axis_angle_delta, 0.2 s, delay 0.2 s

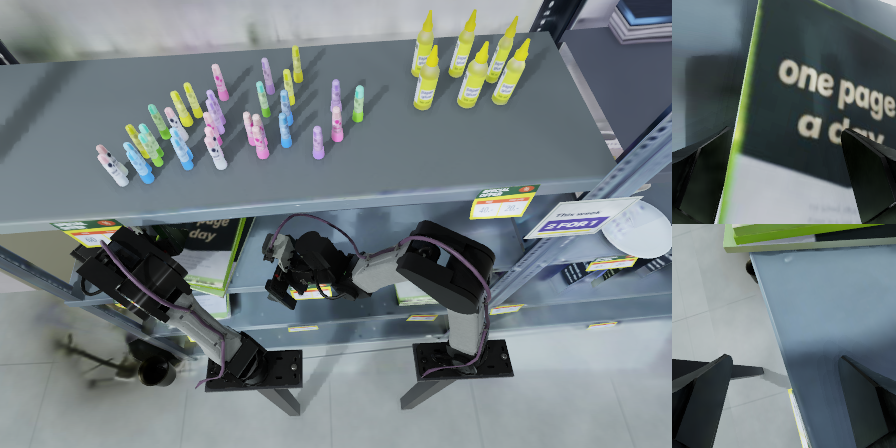R 199 181 37, 23 84 -49, 95 -29 -6, 87. L 329 456 43, 91 -22 -36, -7 -91 40, 87. Camera -171 49 931, 50 -1 -87, -5 -100 -1

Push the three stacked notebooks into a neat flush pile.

right position: 3.0 5.9 0.4; rotation: 0.83 -0.56 -0.07 12.3
left position: 0.0 0.0 0.0; rotation: -0.96 0.24 -0.18 0.1
